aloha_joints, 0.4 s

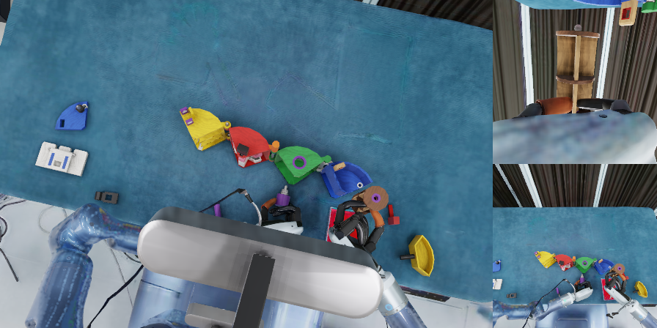R joints 34 -75 -17 -98 -105 93 239, 350 -216 254, 96 -28 -1, 28 96 -5, 3, tips 5 105 100, -7 112 129, -13 79 74, -29 85 66, -47 88 59. L joints -55 -118 -5 -68 90 40 100, 340 -65 18, 76 9 -64, -4 -98 -19, 32, tips -2 100 115, 15 130 135, 23 76 92, 36 81 76, 55 87 71. Camera 216 -5 1103, 18 4 -98, 23 -97 0
[-0.959, -2.053, -0.090, -1.181, 1.574, 0.699, 1.745, 0.30, -0.002, 0.100, 0.115, 0.015, 0.130, 0.135, 0.023, 0.076, 0.092, 0.036, 0.081, 0.076, 0.055, 0.087, 0.071, 0.596, -1.301, -0.302, -1.707, -1.837, 1.632, 4.179, 0.03, 0.005, 0.105, 0.100, -0.007, 0.112, 0.129, -0.013, 0.079, 0.074, -0.029, 0.085, 0.066, -0.047, 0.088, 0.059]

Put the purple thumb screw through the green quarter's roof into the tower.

[-0.961, -2.029, -0.104, -1.224, 1.551, 0.680, 1.780, 0.00, -0.002, 0.100, 0.115, 0.015, 0.130, 0.135, 0.023, 0.076, 0.091, 0.036, 0.081, 0.076, 0.055, 0.087, 0.071, 0.596, -1.301, -0.302, -1.707, -1.837, 1.632, 4.179, 0.00, 0.005, 0.105, 0.100, -0.007, 0.113, 0.129, -0.013, 0.079, 0.074, -0.029, 0.085, 0.066, -0.047, 0.088, 0.059]
